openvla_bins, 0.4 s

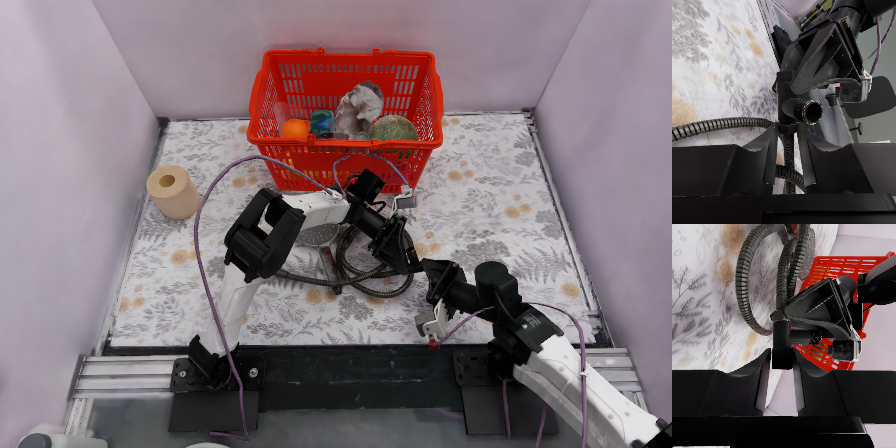R 202 99 919, -71 -20 67, -39 -68 -62, 26. L 155 94 942, 80 58 -18, -31 14 -94, 23. Camera 947, -3 -51 -86

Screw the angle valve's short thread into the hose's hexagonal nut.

128 128 127 119 133 132 0 127 126 129 131 127 125 0
